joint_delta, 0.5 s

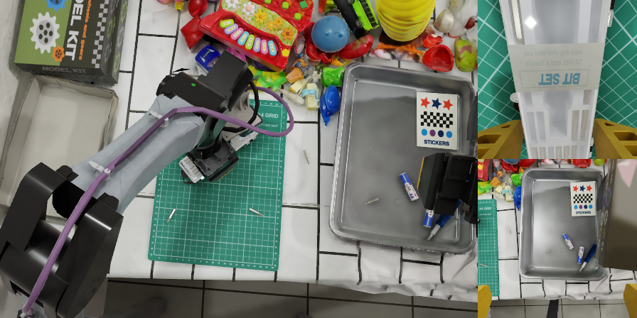R joints -13 77 97 -84 -7 -10, 271 -270 313, 45 3 -89, 0 -100 -3, 93. L joints -27 118 81 -54 2 19, 327 59 26, -3 -3 -100, -71 -70 4, 46. Camera 143 -13 849, 21 2 -98, 10 -99 0

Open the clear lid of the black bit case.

L485453458501479195496
